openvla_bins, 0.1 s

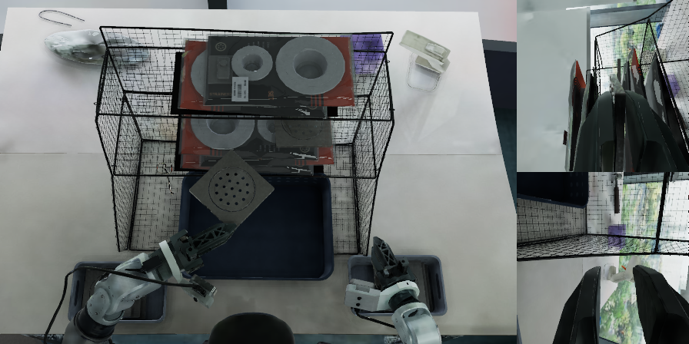R 214 136 980, -24 -69 69, -3 -70 -71, 25. L -46 92 870, 88 -44 20, -6 31 95, 9. Camera 1147, 1 -39 -92

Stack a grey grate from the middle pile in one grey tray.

123 119 124 131 126 128 81 123 135 132 130 124 119 0
